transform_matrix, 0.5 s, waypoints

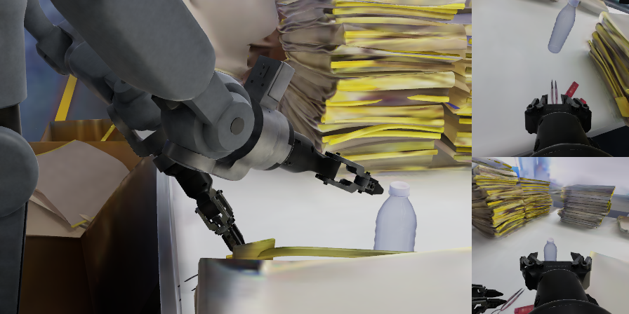R 443 -421 228, 85 18 -50, 21 -98 0, 89. L 358 -252 46, 37 -50 -78, -48 -83 29, 36. Camera -80 -1118 603, 41 83 -37, 90 -44 0
right matrix: 0.491 0.211 0.845 0.443 0.104 -0.977 0.183 -0.421 0.865 -0.002 -0.502 0.228; gripper: 0.089
left matrix: 0.791 -0.485 0.374 0.358 -0.272 -0.825 -0.495 -0.252 0.548 0.290 -0.784 0.046; gripper: 0.036

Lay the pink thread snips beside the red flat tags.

right matrix: 0.490 0.210 0.846 0.443 0.105 -0.978 0.182 -0.421 0.865 -0.001 -0.501 0.228; gripper: 0.090
left matrix: 0.571 -0.679 0.461 0.374 -0.487 -0.732 -0.476 -0.161 0.661 0.047 -0.749 0.137
